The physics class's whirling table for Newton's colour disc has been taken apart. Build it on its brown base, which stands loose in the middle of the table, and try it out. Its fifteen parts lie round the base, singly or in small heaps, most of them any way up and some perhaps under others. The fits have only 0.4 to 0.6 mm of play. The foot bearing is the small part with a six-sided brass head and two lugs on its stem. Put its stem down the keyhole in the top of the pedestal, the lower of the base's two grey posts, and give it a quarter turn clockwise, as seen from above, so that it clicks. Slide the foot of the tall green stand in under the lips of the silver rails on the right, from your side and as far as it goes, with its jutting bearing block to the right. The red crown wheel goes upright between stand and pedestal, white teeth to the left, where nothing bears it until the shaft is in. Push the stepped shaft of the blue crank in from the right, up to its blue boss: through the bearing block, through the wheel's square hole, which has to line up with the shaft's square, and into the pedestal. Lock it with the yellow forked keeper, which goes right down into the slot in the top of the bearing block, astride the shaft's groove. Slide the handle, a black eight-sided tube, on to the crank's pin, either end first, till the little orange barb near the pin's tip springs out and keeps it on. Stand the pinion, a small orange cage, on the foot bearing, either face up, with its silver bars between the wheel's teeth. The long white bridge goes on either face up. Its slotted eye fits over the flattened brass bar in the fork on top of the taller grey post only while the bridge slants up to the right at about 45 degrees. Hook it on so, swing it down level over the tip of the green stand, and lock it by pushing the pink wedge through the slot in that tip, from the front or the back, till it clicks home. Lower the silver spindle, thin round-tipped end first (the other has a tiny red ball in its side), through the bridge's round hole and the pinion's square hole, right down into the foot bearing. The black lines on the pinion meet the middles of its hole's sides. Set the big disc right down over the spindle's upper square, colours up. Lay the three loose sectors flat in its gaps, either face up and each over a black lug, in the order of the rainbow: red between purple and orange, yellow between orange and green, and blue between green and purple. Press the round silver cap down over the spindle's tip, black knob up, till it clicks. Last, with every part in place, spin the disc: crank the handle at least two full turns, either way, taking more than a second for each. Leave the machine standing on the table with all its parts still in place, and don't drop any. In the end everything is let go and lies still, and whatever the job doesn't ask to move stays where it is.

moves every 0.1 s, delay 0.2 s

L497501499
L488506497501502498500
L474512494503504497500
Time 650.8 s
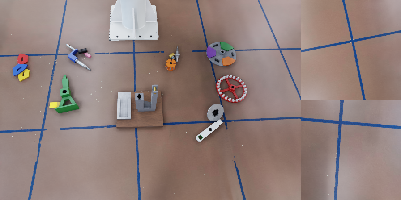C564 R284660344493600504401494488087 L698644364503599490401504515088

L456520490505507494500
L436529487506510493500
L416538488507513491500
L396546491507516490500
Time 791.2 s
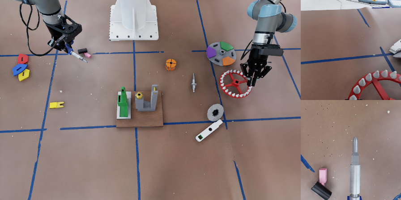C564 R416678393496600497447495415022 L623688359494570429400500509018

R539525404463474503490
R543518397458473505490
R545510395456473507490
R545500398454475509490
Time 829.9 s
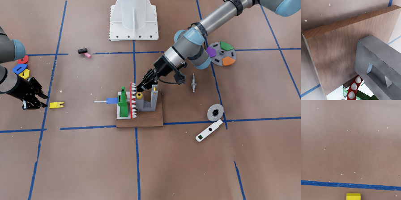C564 R398692337527596503488500599038 L494685349431556455504441419027

R504512500
R504511501
R503510501
R503509501
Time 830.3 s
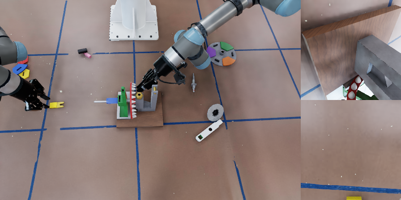C564 R398695337527596503488500599038 L494685349431556455504441419027

R503508501
R502508501
R502507501
R502507501
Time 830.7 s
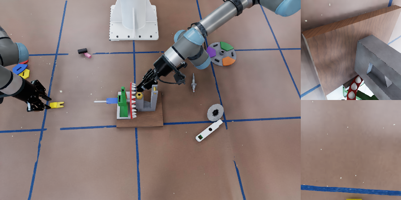C564 R399697337527596503488500599038 L494685349431556455504441419027

R502506501
R502506500
R502505500
R502505500
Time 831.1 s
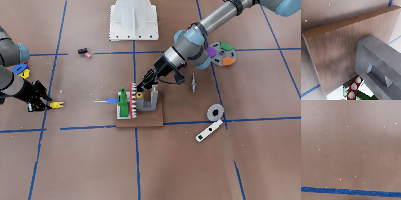C564 R399698337527596503488500599038 L494685349431556455504441419027

R502505501
R502506501
R502506501
R502506501
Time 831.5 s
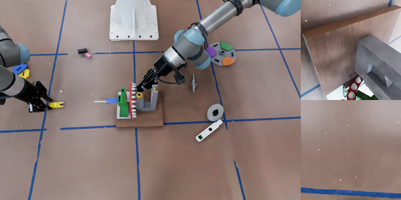C564 R399699337527596503488500599038 L494685349431556455504441419027

R502505501
R502505501
R501504500
R501503500
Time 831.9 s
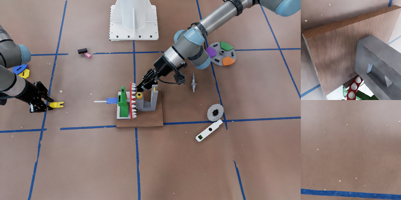C564 R400700337527596503488500599038 L494685349431556455504441419027

R501502500
hold
hold
hold
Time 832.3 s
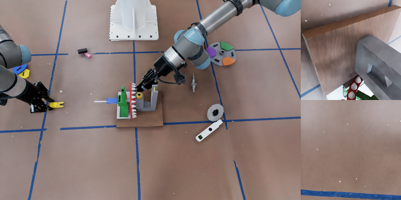C564 R400701337527596503488500599038 L494685349431556455504441419027

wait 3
R500500500500500499461
R500500500500500499461
R499500500500500500461
hold
R499500500500500500472
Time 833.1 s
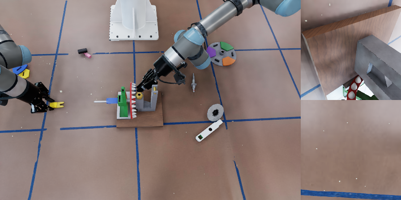C564 R400701337527596503487500599027 L494685349431556455504441419027

R499500500500500500474
R499500500500500500474
R499500500500500500474
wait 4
R500497500
R500494500
R500487500
R501480500
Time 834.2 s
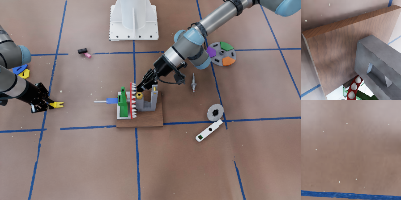C564 R400700337527596503488500599025 L494685349431556455504441419027

R501470500
R501461500
R502467500
R502476499
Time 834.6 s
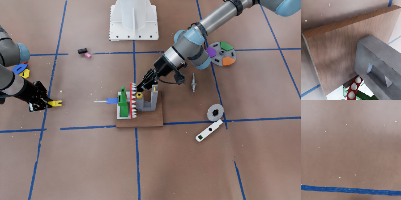C564 R400694337527596503488500599025 L494685349431556455504441419027

R502486500
R501493499
R501496500
R501498500
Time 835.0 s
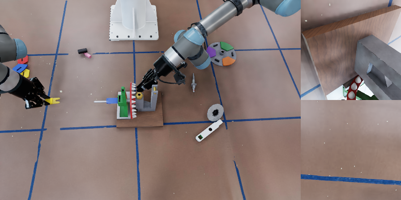C564 R400690337527596503488500599025 L494685349431556455504441419027

hold
hold
hold
hold
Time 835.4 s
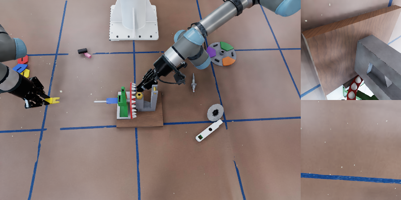C564 R400689337527596503487500599025 L494685349431556455504441419027

hold
L504496501498501499500
L513485504494504495500
L526469508488509490500
L539452512483513485500
L547439516479515481500
L548436518479516481500
L541444517482513484500
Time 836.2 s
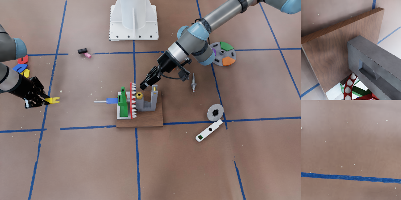C564 R400689337527596503487500599025 L500677351432558454492433426027

L529460512488509489500
L518475508493506493500
L510487504496503496500
L505494502498502498500
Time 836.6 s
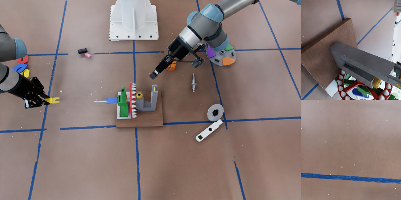C564 R400689337527596503488500599025 L509664355435560453477426437027

L502497501
hold
hold
hold
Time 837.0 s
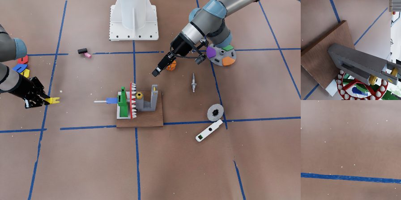C564 R400689337527596503488500599025 L510663355435560453474425439027

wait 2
L499501500
L497502501498502497500
L493504503494505494500
L487507506490508490500
L482509509486512486500
L477511512482515482500
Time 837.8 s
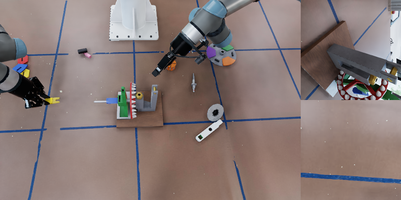C564 R400689337527596503488500599025 L509664356436561453469424443027

L474512515479519479500
L471513518477522476500
L469513521475524474500
L468513523474526472500
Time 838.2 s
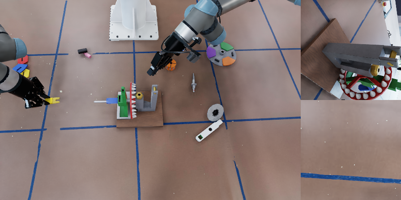C564 R400689337527596503488500599025 L503667359440564452449423462027

L468512524474527471500
L469511525475527471500
L471510525476527472500
L473508524478525473500
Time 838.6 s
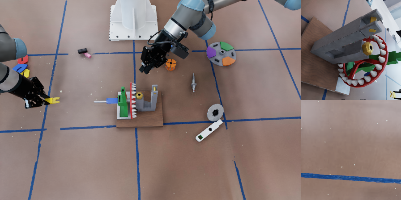C564 R400689337527596503488500599025 L496670364445567450426433492027

L476507523480524476500
L479505521482521479500
L483504517486518482500
L487503513489513487500
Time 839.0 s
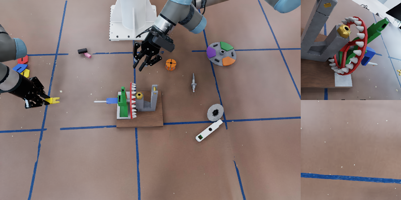C564 R400689337527596503488500599025 L491671369449569449415449515027

L492501509493508492500
L495501506496505495500
L497500504498502498500
L498500502
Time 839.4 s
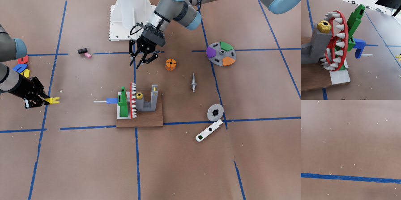C564 R400689337527596503488500599025 L488672371451570448413460528027

L498500502
L498499501
hold
hold
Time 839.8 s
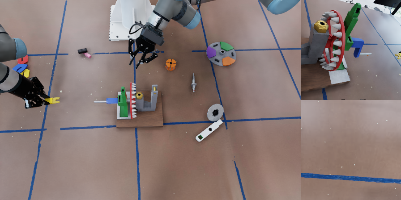C564 R400689337527596503488500599025 L488672372451570448413461529027

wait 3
R501499499500499500490
R506499497498495498490
R512497494495490497490
R521496490492483494490
R529494486488476492490
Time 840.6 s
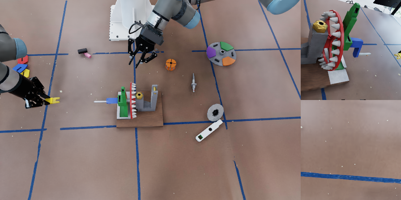C564 R401689337528596503485501599025 L487672372451570448413461529027

R538492484484469490490
R546489482480463488490
R553486481477458487490
R558483481473453486490
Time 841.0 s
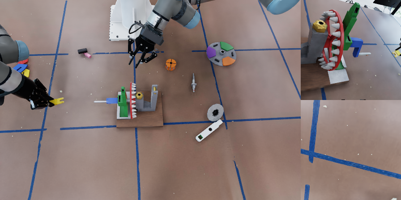C564 R408687333535594499465513593025 L487672372451570448413461529027

R562480481469450485490
R565476482466448484490
R567473484462447484490
R567470487460446484490
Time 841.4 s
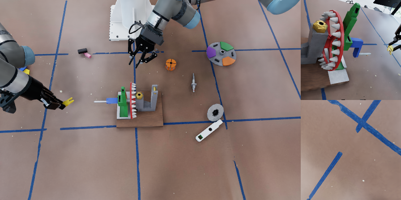C564 R425682328549587494433542561025 L488672372451570448413461529027

R567467490458447484490
R565465493456449484490
R562464496455451484490
R558464498455454484490
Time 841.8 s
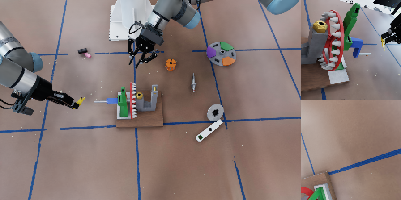C564 R441674325564576491425565510025 L488672372451570448413461529027

R553465500456458485490
R548466502458462486490
R542468504461467487490
R536471505465471488490
